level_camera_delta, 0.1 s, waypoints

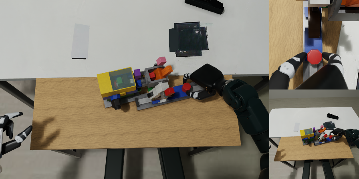R 181 951 297, -49 87 -6, -23 -7 97, 28, tips 8 72 188, 24 121 186, 7 87 132, -14 98 127, -34 112 121. L -308 788 148, 84 0 55, -46 -54 70, 38, tips 10 97 186, 0 141 196, 15 94 146, 37 102 140, 57 114 131. Camera 1017, 0 96 29, 100 0 0

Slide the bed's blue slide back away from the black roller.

R514502507500500500473t500500500i500500500r500500500 L500500500500499501504t500502499i500498500
